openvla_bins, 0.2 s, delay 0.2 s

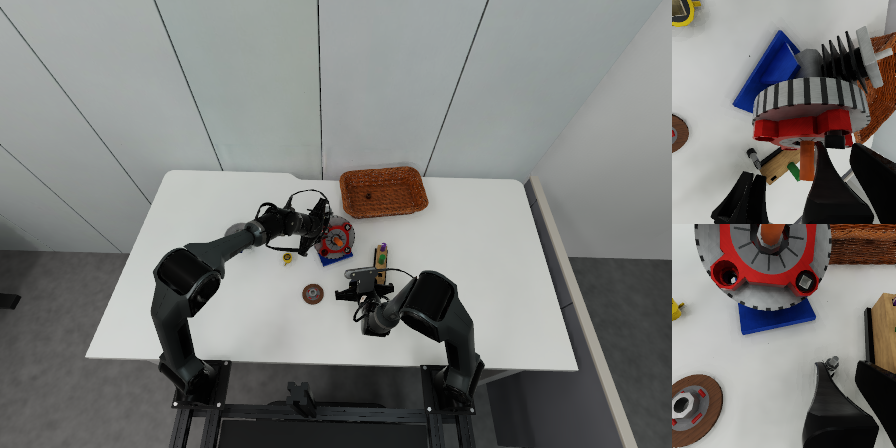R 71 163 1029, -13 -36 92, 99 -12 9, 28. L -31 18 995, 44 13 89, 38 -92 -5, 24. Camera 1014, 2 -52 -85

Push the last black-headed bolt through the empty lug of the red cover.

128 128 128 128 128 128 76 128 128 128 128 128 128 59
